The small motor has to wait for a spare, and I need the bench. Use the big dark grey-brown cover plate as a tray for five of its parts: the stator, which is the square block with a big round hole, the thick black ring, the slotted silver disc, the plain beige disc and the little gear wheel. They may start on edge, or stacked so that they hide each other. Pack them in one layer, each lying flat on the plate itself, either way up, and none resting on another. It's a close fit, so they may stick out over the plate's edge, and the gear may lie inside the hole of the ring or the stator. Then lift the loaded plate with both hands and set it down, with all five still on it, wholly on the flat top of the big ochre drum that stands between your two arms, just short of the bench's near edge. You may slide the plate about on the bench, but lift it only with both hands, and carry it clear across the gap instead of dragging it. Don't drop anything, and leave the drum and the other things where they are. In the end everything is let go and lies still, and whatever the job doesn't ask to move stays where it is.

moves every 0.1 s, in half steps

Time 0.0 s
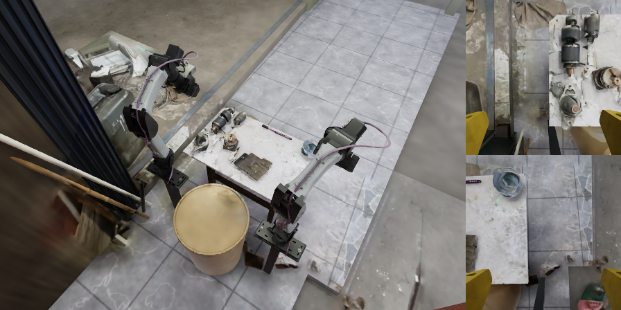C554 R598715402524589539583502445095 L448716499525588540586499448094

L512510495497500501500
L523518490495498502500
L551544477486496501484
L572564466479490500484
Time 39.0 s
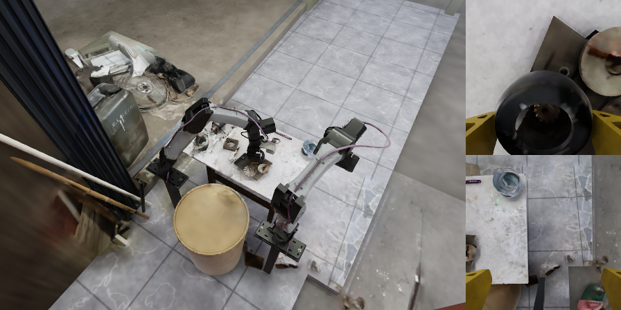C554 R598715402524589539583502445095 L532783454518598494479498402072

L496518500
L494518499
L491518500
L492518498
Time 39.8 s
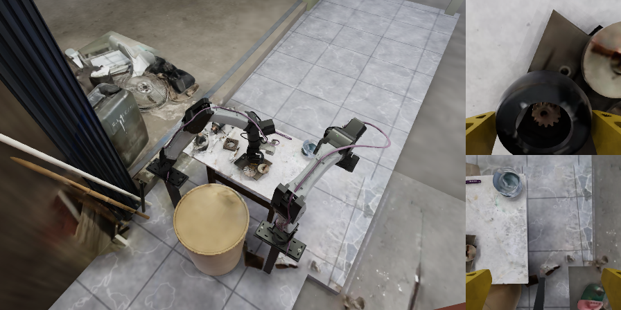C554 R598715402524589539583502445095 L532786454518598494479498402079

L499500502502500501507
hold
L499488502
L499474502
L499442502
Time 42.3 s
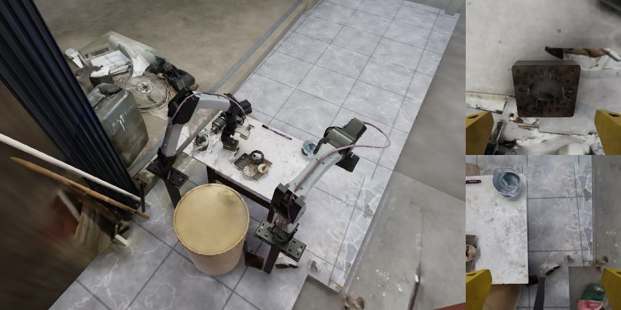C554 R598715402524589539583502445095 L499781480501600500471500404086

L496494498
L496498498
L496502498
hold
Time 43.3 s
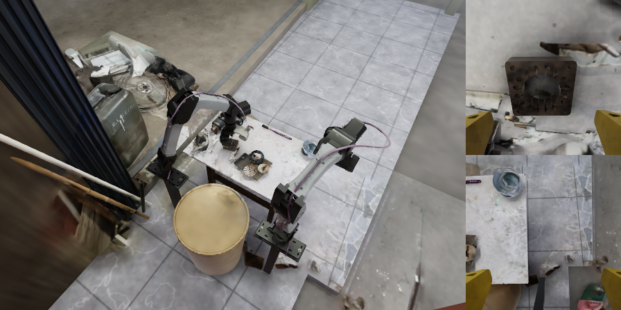C554 R598715402524589539583502445095 L497783479499600499470499404086

L507564504
L511566506
L512556507
L511548506
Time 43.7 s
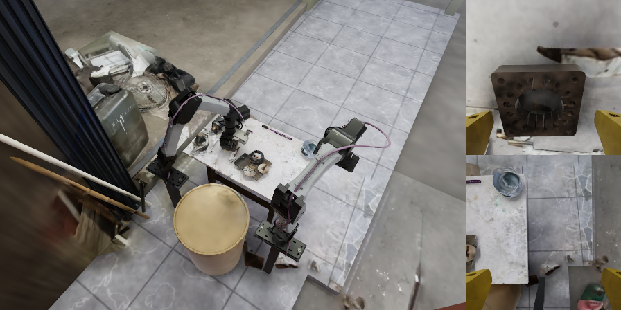C554 R598715402524589539583502445095 L497789479500600500470500405086

L511534506
L507528504
L505524503
L502524501
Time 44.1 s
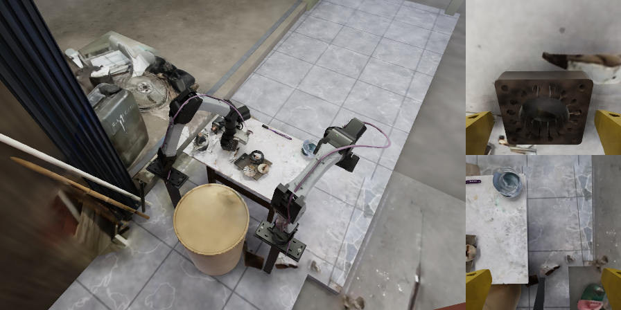C554 R598715402524589539583502445095 L498790480501600501470501405086

L500524500
L500524500
L500520500498500504470
L500510500499500502470
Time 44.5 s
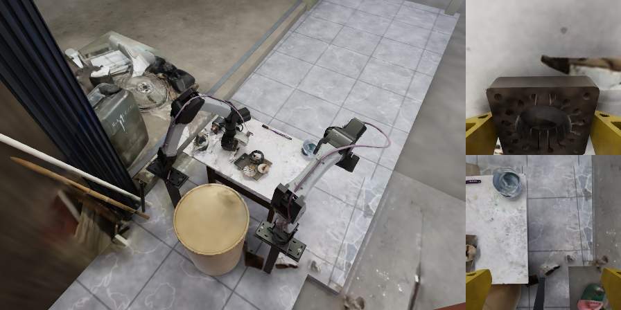C554 R598715402524589539583502445095 L498793480500600500470500405070

L502502501500500500484
L502500501500500500487
L502488501500500500487
L502476501500500500487
L502446501
L502416501
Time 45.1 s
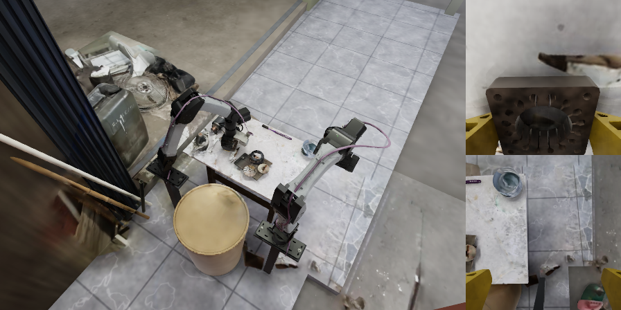C554 R598715402524589539583502445095 L497792479498600499470498405069

L517394477501496498490
L530384455502492496490
L545396411502482496490
L556410380501474498490
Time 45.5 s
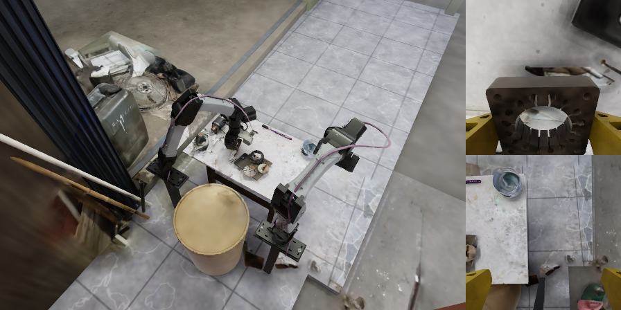C554 R598715402524589539583502445095 L503783471497600499470498405069

L551432382501468498490
L544446399501464498490
L526470442501468498490
L512488473501474498490
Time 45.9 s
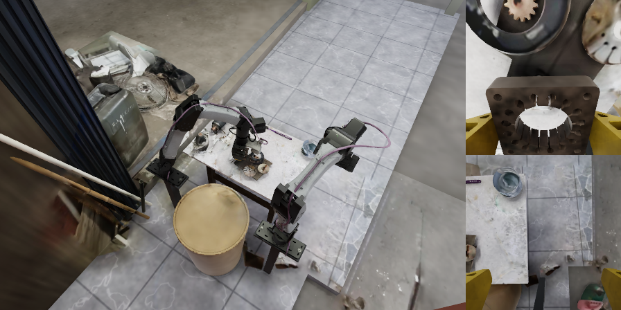C554 R598715402524589539583502445095 L510778455497600500478499402069

L505494494500482500490
L504490497499488497490
L504486500499490497490
L505482498500492496490
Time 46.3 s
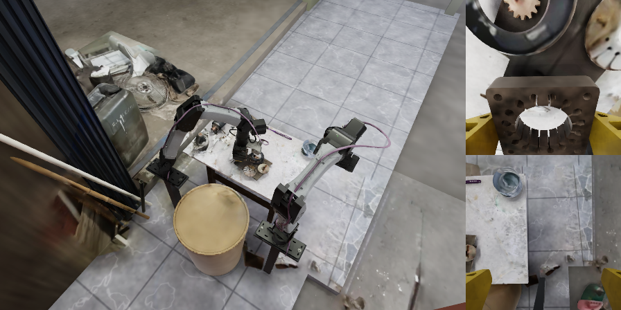C554 R598715402524589539583502445095 L510780454495600499483499402069

L505482498500494496490
L505482498500494496490
L504482500500496496490
L504482500
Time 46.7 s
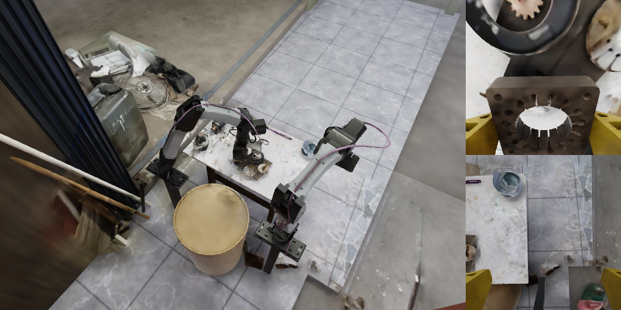C554 R598715402524589539583502445095 L510780454495600499485499401069

L504482500
L504484500
L504484500
L503488499
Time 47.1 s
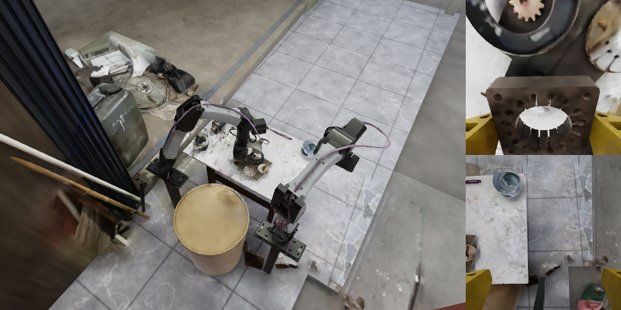C554 R598715402524589539583502445095 L511779454496600499485499401069

L503488499
L503490499
L503494499
hold
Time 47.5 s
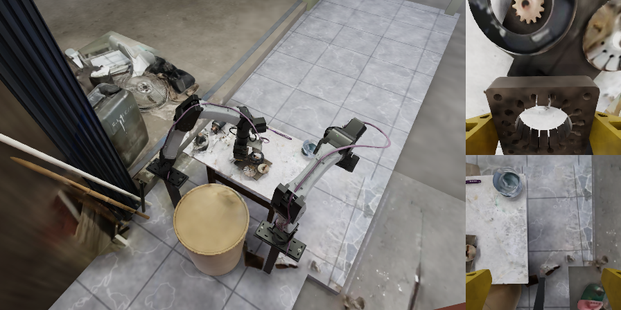C554 R598715402524589539583502445095 L511777454497600499485499401069

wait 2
R490514511499494506500 L497512501
R483526520498488512500 L496520500
R460562547495472527487 L495538497
R439592572490456540487 L493554496
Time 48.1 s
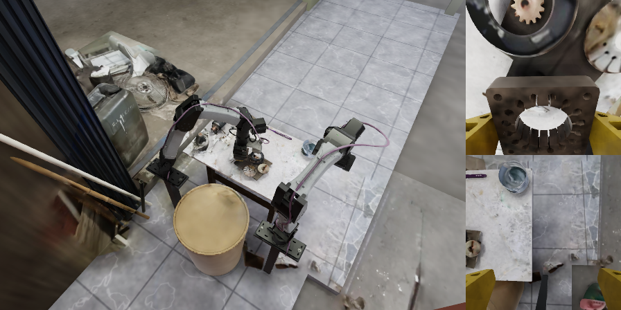C554 R595720406515591538586507450085 L511779454497600499485499401069

R422616592489444551482 L495554497
R415620602493440557489 L503550499
R409618604496440559483 L509544500
R405614604498444560489 L510544498
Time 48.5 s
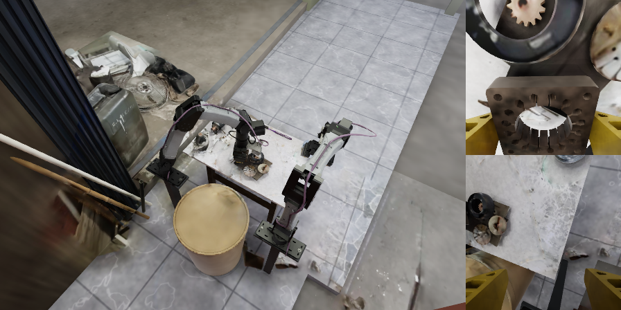C554 R583740421478593529592530474063 L511782454500600500485500401069

R403612603499448563489 L504542497
R402612600498452564495 L497542496498500508490
R404608596498456564500 L493540496498500508490
R406598597500460565500 L493538496498500508490
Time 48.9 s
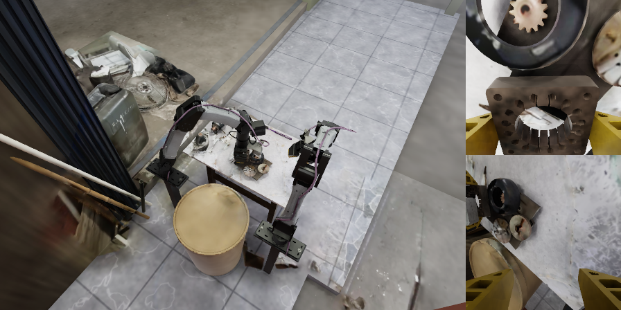C554 R570762437445582513582556492056 L512783454500600500486500401069

R412576580503470554500 L495538497498500508490
R416562560503476547500 L493538496498500508490
R432536530501486532500 L493534496499500506490
R448520518502494522500 L493522496
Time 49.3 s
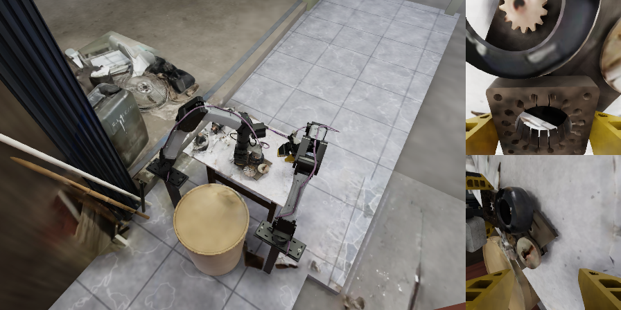C554 R559775446430571505571570502056 L511787454498600499486499401069

R467506507501498514500 L496508498499500502514
R478502500501500512500 L501500498500500500509
R482500495497502510500 L500500500500500500506
R484500492494502511500
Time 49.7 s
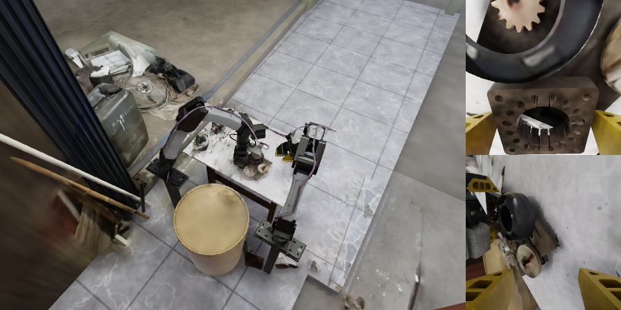C554 R558776448429570507571571505056 L511787454498600499486499401078

R484496492494502511500 L500486500
R484494492494500511500 L500474500
R485496490493500510500 L500444500
R488498489494500508500 L498418499
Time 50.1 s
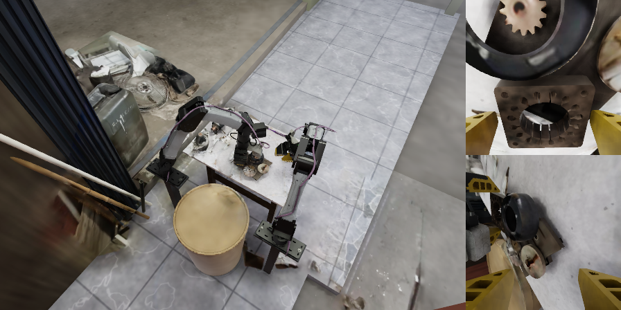C554 R556775448427568507568573504056 L512784454498600499486499401078

R491502491495500504500 L483418502497514492513
R497504494 L465428506497528485513
R499502497 L455468508495542479511
L460508511494550477505
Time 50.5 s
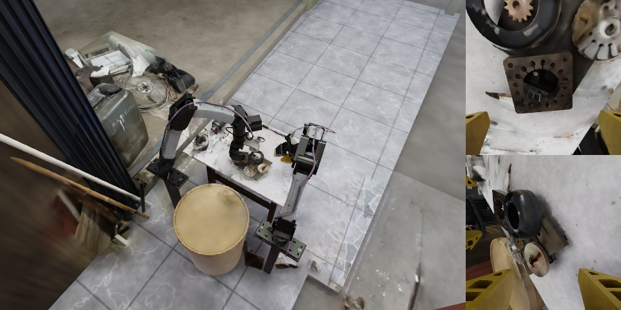C554 R556775447426567506567574502056 L508776454505600497475499403093

L485534510497538480500
L511536506499526486500
L523516503500516487500
L520506504501510489500
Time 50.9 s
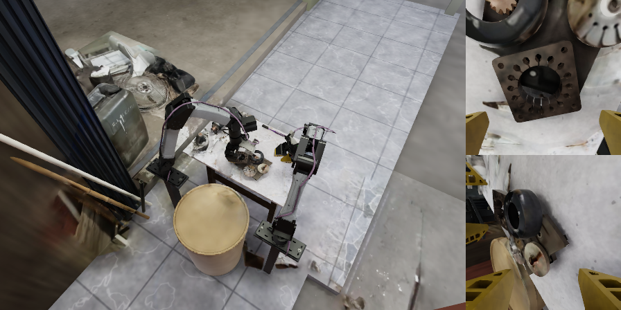C554 R556775447426567506567574502056 L507780455510599496464500407094

L508508502500508496500
L500508500
L496508500
L496508500
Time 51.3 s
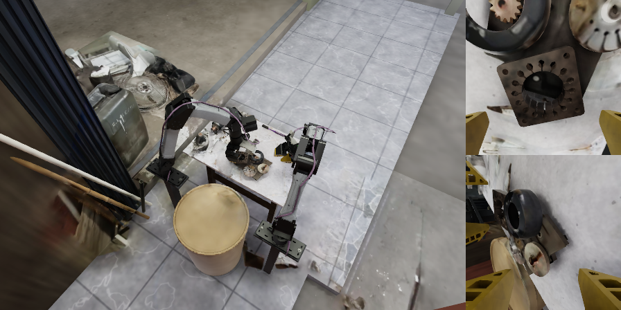C554 R556775447426567506567574502056 L508780455512599496462500407094

L494508499
L496506498
L496504500
hold
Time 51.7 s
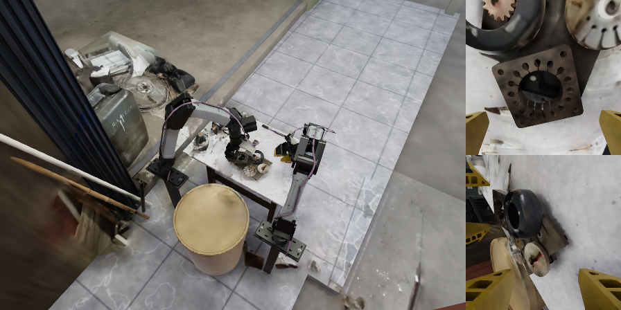C554 R556775447426567506567574502056 L508781455511599495461500408094

hold
L502514501
L503528499
L505548498
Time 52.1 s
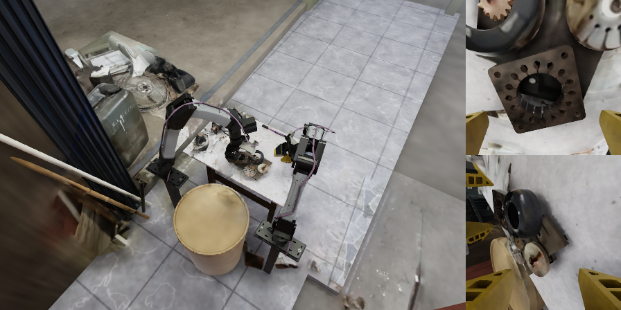C554 R556775447426567506567574502056 L508784455511599495460500408094

L509560496
L514550496
L515536497
L515514501503498495500
